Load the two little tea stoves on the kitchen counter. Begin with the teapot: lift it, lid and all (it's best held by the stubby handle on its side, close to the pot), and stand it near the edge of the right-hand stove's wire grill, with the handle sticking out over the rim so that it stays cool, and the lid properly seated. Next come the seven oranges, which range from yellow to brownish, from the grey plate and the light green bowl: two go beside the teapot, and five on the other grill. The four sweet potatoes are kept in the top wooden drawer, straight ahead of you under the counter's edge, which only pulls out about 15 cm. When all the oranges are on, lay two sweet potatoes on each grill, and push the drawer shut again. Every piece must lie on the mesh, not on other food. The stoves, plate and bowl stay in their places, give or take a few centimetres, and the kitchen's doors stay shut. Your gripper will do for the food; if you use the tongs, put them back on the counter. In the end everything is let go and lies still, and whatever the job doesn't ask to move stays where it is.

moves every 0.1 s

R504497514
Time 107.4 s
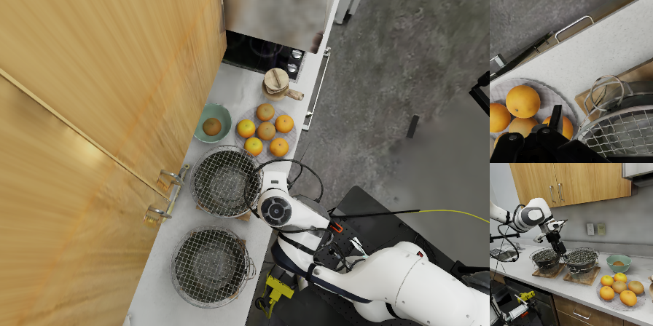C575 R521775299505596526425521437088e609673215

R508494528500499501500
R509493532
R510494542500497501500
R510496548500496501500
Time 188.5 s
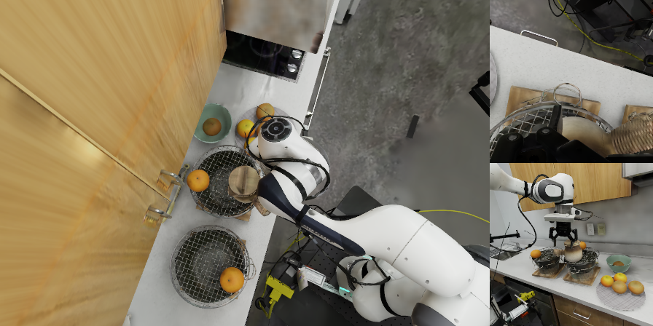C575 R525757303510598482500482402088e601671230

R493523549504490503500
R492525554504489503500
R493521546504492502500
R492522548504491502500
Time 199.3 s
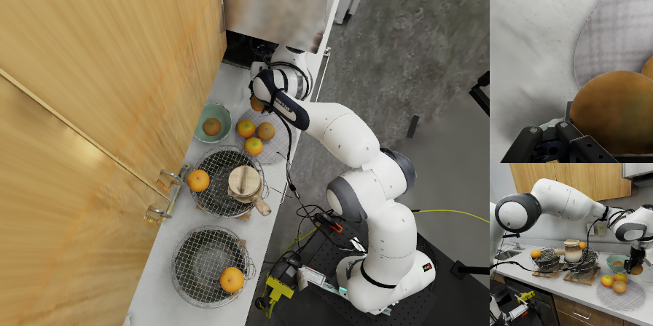C575 R512796390471595492557511419067e576700290

R475459449504514507490
R475465445503513505490
R478473449502512505490
R476475450501512504490
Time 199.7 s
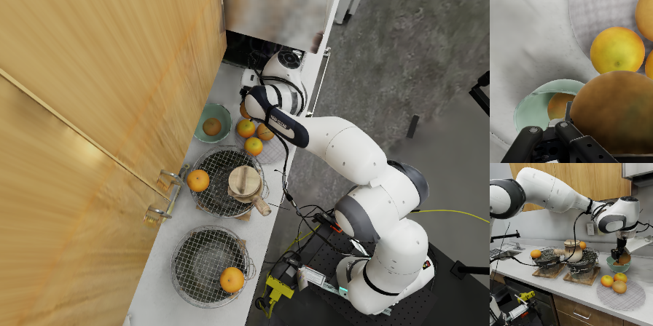C575 R502787379468595498548515414067e576689278

R475475450500511504490
R483480461500508503490
R484482462500507503490
R483483462500508502490
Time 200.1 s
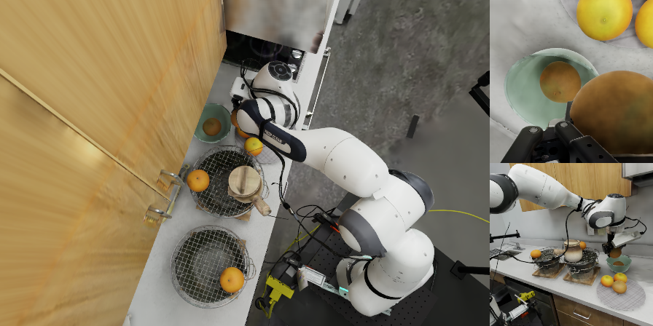C575 R494782369467594499542514411067e576685272

R479482458500508502490
R484485465501506501490
R484485464501506500490
R484485463501506500490
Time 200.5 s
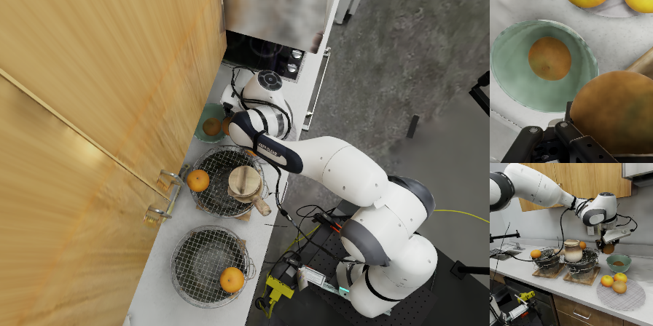C575 R486779360467594499538512408067e575683268

R480484459500507500490
R486487466501505500490
R485487465500505500490
R484488464500506500490
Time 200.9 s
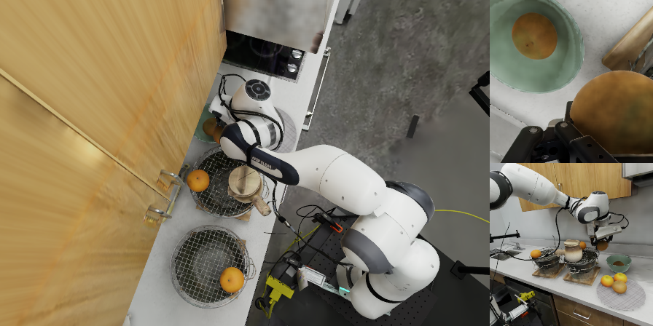C575 R479776351467595498534510407067e574682264

R482488461499506500490
R480489458499506499490
R480490459499506499490
R489492469500504500490
